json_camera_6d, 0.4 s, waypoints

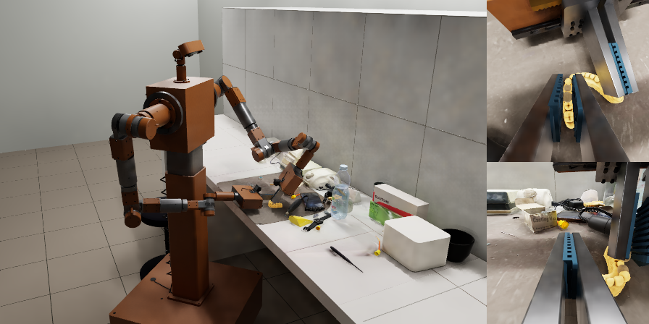R 121 156 1962, 93 4 36, 33 32 -89, 0. L 136 161 1920, -56 78 26, -3 -34 94, 7. Camera 849, 0 -94 -34
{"right": {"position": [0.121, 0.156, 1.962], "rotation": [0.151, -0.947, -0.284, 0.329, 0.319, -0.889], "gripper": 0.000}, "left": {"position": [0.136, 0.161, 1.920], "rotation": [-0.826, -0.521, -0.215, -0.032, -0.339, 0.940], "gripper": 0.007}}

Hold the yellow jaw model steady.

{"right": {"position": [0.121, 0.156, 1.962], "rotation": [0.149, -0.947, -0.284, 0.329, 0.319, -0.889], "gripper": 0.000}, "left": {"position": [0.135, 0.164, 1.921], "rotation": [-0.827, -0.518, -0.218, -0.032, -0.343, 0.939], "gripper": 0.001}}
